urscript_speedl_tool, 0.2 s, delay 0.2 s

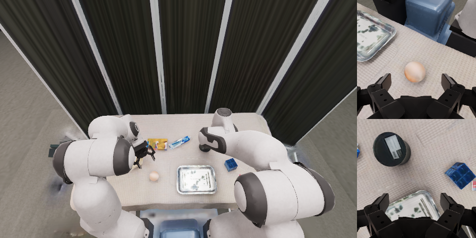R 215 909 521, 0 100 1, 91 0 -42, 85. L -197 970 432, 37 76 -54, -83 0 -56, 85. Camera 1099, 0 78 63, 100 0 0

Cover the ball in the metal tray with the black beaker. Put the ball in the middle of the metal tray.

speedl(in_tool([0.035, -0.017, 0.045, 0.01, -0.01, -0.41]), a=5) # right
rq_move(0) # right
speedl(in_tool([0.000, 0.000, 0.000, 0.02, 0.01, -0.03]), a=5) # left
rq_move(0) # left
